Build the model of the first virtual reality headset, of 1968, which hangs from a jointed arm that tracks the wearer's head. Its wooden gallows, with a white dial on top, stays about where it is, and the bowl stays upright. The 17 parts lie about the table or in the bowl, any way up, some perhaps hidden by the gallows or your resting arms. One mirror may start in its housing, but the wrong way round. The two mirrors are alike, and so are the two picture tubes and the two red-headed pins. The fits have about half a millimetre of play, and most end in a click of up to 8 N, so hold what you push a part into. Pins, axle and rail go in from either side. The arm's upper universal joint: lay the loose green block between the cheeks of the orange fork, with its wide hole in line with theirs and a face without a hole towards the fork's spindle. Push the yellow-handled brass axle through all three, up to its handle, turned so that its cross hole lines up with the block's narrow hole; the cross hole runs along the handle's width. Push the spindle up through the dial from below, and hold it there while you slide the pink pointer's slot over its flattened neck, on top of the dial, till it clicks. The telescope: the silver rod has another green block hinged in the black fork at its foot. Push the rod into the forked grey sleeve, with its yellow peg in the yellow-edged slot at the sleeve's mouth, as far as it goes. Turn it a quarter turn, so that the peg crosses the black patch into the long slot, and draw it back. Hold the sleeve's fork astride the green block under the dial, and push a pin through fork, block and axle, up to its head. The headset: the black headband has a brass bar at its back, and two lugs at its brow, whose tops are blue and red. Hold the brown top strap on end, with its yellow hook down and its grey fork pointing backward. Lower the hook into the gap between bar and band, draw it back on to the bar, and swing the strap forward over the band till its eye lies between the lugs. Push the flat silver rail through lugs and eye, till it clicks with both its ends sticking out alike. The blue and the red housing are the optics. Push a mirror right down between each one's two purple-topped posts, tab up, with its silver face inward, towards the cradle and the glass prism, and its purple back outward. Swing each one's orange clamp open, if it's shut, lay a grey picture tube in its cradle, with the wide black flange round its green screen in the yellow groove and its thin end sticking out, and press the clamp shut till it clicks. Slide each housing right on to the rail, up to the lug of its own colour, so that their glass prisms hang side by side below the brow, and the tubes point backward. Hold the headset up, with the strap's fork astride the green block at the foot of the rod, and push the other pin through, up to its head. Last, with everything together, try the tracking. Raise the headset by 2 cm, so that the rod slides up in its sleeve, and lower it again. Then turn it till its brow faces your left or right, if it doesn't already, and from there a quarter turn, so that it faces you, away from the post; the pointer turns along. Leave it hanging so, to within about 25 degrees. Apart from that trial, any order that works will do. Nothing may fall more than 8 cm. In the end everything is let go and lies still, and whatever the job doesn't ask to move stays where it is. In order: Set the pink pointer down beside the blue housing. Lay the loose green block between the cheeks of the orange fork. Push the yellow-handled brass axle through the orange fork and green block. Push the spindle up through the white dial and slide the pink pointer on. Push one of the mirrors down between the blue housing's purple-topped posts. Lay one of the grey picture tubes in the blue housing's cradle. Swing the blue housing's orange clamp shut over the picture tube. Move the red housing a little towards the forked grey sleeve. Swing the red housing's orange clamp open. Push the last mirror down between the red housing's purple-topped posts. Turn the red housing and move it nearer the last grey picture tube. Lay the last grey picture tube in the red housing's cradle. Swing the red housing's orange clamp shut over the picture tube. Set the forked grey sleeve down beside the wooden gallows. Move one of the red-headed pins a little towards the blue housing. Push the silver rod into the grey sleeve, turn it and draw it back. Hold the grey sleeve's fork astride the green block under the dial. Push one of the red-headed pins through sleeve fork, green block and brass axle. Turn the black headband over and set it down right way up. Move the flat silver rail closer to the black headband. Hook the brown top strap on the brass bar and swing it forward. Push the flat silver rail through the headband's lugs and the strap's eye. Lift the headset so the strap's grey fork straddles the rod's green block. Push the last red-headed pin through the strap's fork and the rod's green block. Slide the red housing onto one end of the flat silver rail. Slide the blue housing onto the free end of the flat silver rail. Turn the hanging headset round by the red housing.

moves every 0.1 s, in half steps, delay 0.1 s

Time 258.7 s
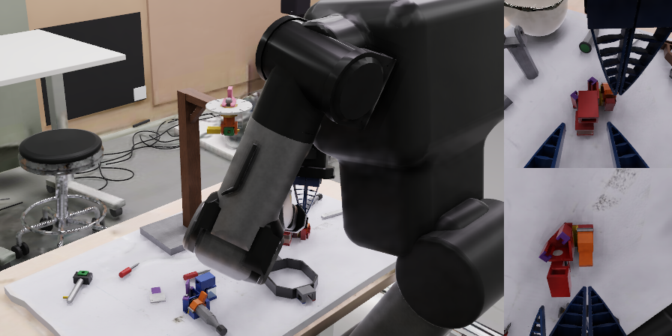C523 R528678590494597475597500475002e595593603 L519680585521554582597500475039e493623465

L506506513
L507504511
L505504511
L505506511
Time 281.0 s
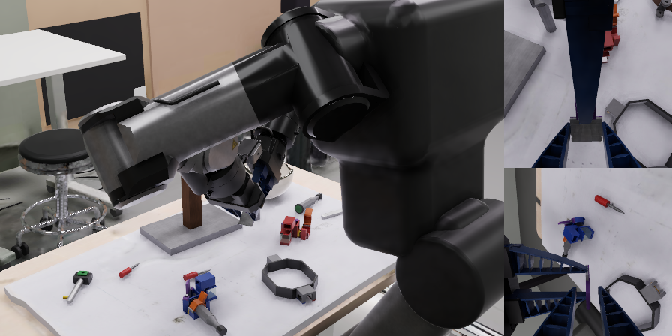C523 R499661565468564430526576559010e581600597 L498664562526577558591500458029e457589464

R500500500500500500490
hold
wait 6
L500500500500500500514
L500500500500500500510
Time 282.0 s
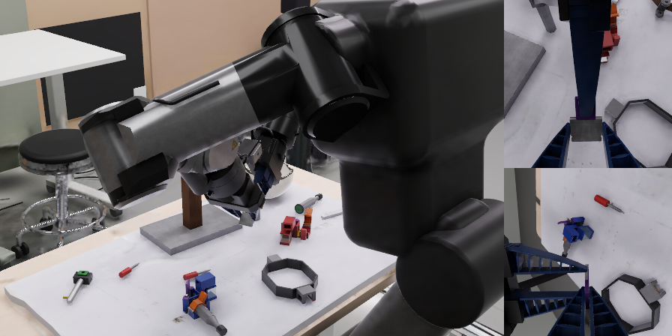C523 R499662565468564430526576559004e581600597 L498664562526577558591500458030e457589464

L500500500500500500508
hold
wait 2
L501492492499498496500
L500482484499496492500
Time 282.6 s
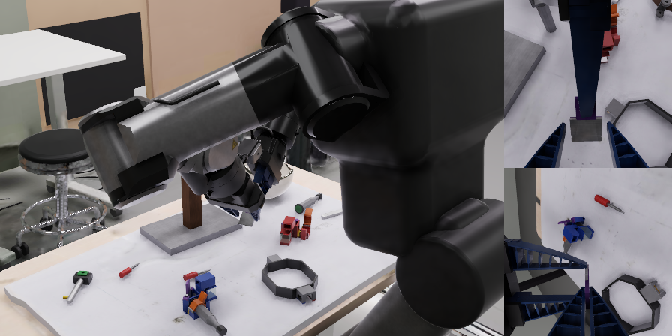C523 R499662565468564430526576559004e581600597 L498664561527577558591499459039e456589463

L500476482499496492500
L500476482499496492500
L502480486499496492500
R507504511508498497497 L509492493498492488500
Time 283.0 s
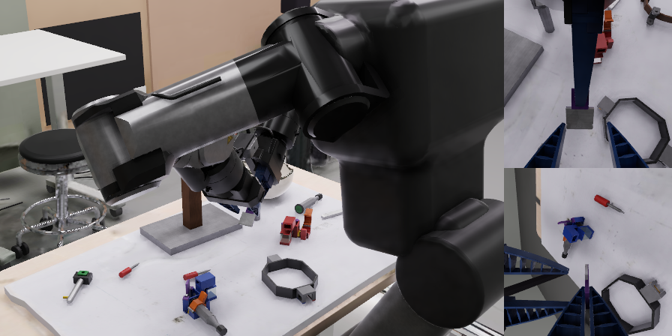C523 R499662565468564430526576559004e581599597 L498659558530575559592493462039e456586460

R514506520517496492497 L520500499498490484500
R517506526519494490497 L524504501499490480500
R512502520515494494497 L518506502498492484500
R513504522515496494497 L514506502498492486500
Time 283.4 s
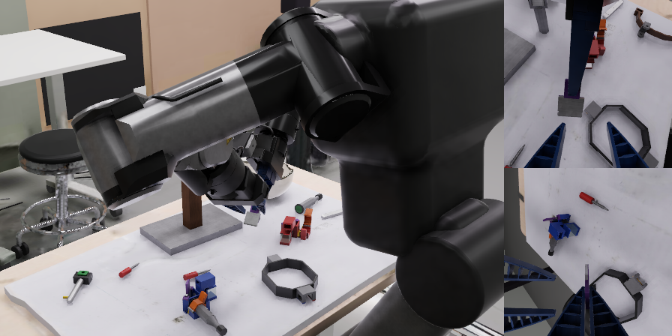C523 R502663569474573437529568567004e581596599 L502660558535572560593482468039e456587458

R515504524517496492497 L518506502496492483500
R517504526519496492497 L518506504496490483500
R515502524519496492497 L520506505498490484500
R515504526517496494497 L518506504498492484500
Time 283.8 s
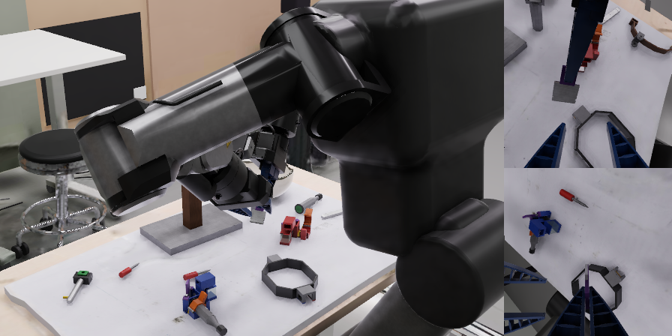C523 R505664573479581445530559575004e581594601 L505660558539569561592472473039e457589458

R515502526517496494497 L514508504496492483500
R517502528517496494497 L511508505496492483500
R517502526517496494497 L514508504496492483500
R513502522515498496497 L510508503498494488500
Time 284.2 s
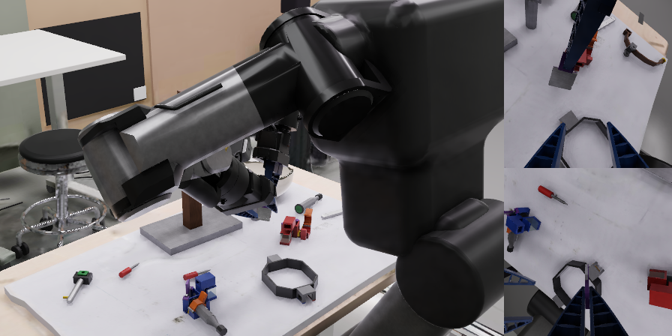C523 R508665579484588456531547583004e581591603 L508661560544565562589459480039e458592459

R512500520512496498497 L510508503497494490500
R513500524514496498497 L507510505496494487500
R517500528517496496497 L509510507496494483500
R517500528517494496497 L507510509496492483500
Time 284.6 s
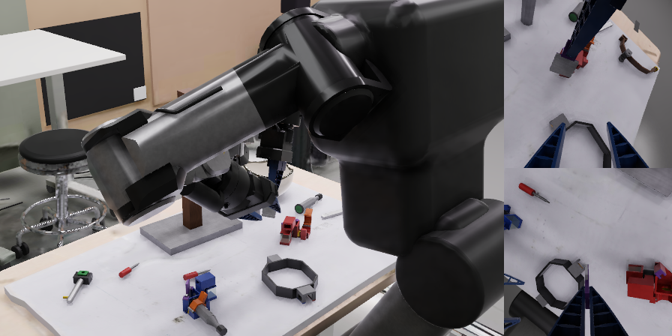C523 R511665583487593465530538588004e582588604 L510662561547562563586451484039e460594459

R513500526515494496497 L507508507496494487500
R513502524514494498497 L503508510498494488500
R515502526514492498497 L500510514496494485500
R517500528514490498497 L498512514494492483500
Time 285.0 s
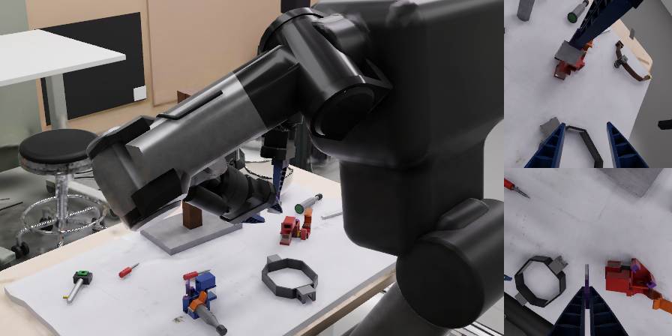C523 R513665588490596473527529592004e583587605 L511664563550559563582443489039e461596460

R515500528516490498498 L498510516496492483500
R512500520512494498497 L501508510498494488500
R514502520512488498498 L500510514496494483500
R515502526514482500497 L498514518493494479500
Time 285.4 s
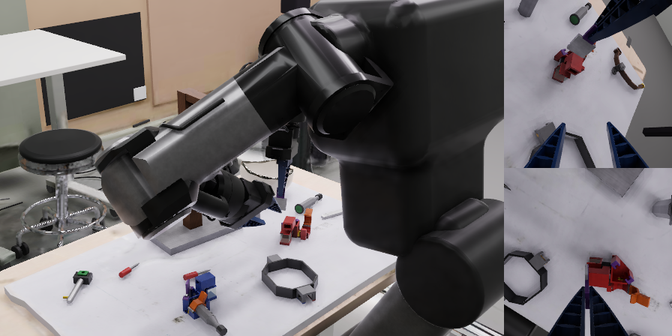C523 R516666593493598482520519596004e584585606 L511666566554555564574433494039e464601462

R517502526516480500497 L495516524491490477500
R510502517510488499497 L498508516496494485500
R507504511508486499498 L498510516496494483500
R508506515510478499497 L497514520493492477500
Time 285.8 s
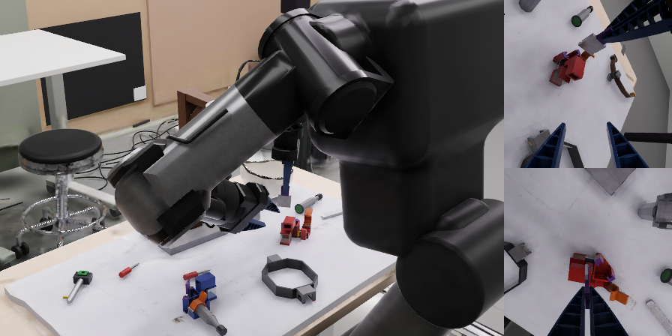C523 R519667597494599490509511599004e585584607 L510668569558550564565424501039e468606466

R510506513510476499497 L497514522491492477500
R508506513508476499497 L497514524491494477500
R505508509508476499497 L497514526491494477500
R505508509506478499497 L497512526493494479500
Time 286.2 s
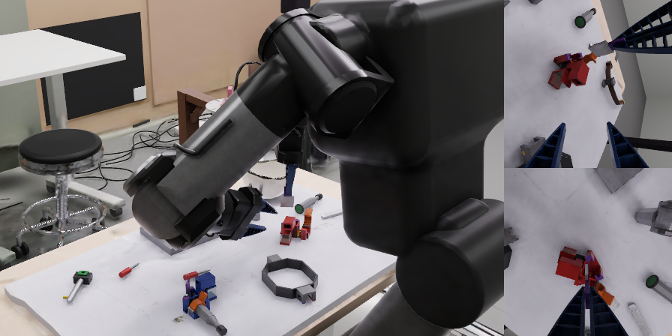C523 R520668599496600494493505600004e585583607 L510671572563545564552415508039e472610471

R502504502504486501498 L496506516496496487500
R500504502502488500498 L496504514496496487500
R500506502502484498497 L498506516494496485500
R502506502504484499497 L499508520494496485500
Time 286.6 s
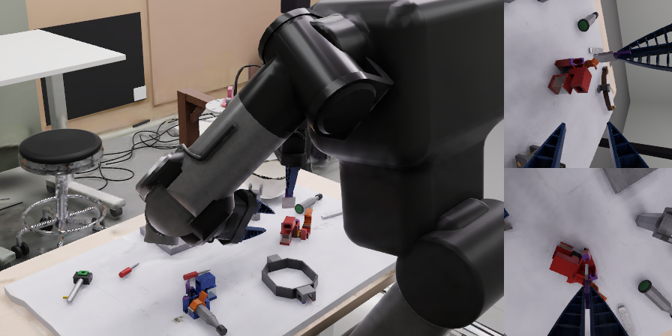C523 R521669600498600497480503598004e584583607 L510674576566540564541410514039e476612478

R500506500504484501498 L498506518496496485500
R500506500502486500497 L496504516498496488500
R500508502502482500497 L497500510499498494500
R502510500502476498498 L499498506
